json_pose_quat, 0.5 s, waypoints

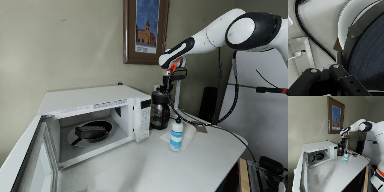R 628 -325 243, -1 0 -100, 22 98 0, 51. Camera 255 459 499, 58 -76 -29, -79 -61 4
{"arm": {"position": [0.628, -0.325, 0.243], "rotation": [0.004, -0.110, -0.994, -0.002], "gripper": 0.051}}

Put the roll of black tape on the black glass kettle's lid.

{"arm": {"position": [0.629, -0.326, 0.278], "rotation": [0.000, -0.113, -0.994, 0.001], "gripper": 0.087}}
